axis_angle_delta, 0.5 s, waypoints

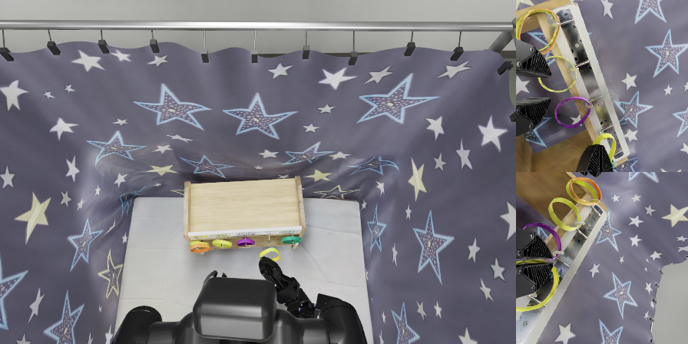R 221 -62 309, 68 59 43, 28 -75 60, 3. L 180 86 281, 90 -34 25, -22 -88 -41, 24. Camera 65 -43 1498, 37 -1 -93, -2 -100 0

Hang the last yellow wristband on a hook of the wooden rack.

right position: 2.5 0.2 0.2; rotation: 0.47 0.05 -0.88 8.5; gripper: 0.0
left position: 0.0 0.0 0.0; rotation: 0.08 0.92 0.39 0.1; gripper: 2.4
